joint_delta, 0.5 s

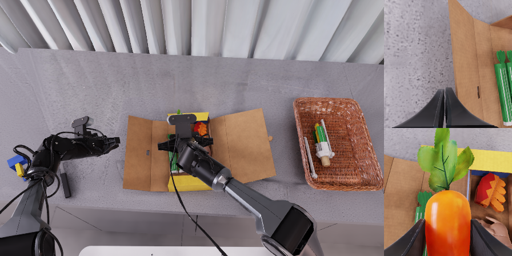R joints 50 111 -94 -30 50 55, 384 21 101, 63 13 -77, 15 -99 -5, 37. L joints 11 91 -62 -45 52 26, 368 240 82, 45 -47 -76, -1 -86 52, 0. Camera -3 -10 854, 49 0 -87, 1 -100 0

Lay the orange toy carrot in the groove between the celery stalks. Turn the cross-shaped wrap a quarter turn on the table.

R523548457485532535463 L501500498491503500500
